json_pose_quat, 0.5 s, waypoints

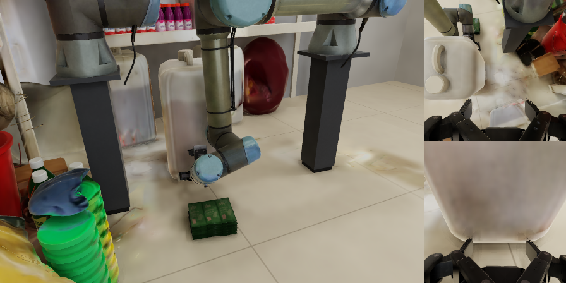R 46 88 29, 82 -9 -56, -11 -99 0, 88. L 288 243 562, -16 2 -99, 10 99 0, 88. Camera -839 280 576, 88 -25 -42, -29 -96 -3
{"right": {"position": [0.046, 0.088, 0.029], "rotation": [0.026, 0.882, -0.049, 0.467], "gripper": 0.088}, "left": {"position": [0.288, 0.243, 0.562], "rotation": [0.083, -0.052, -0.995, -0.004], "gripper": 0.088}}

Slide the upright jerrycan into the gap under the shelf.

{"right": {"position": [0.058, 0.083, 0.033], "rotation": [0.031, 0.884, -0.047, 0.464]}}
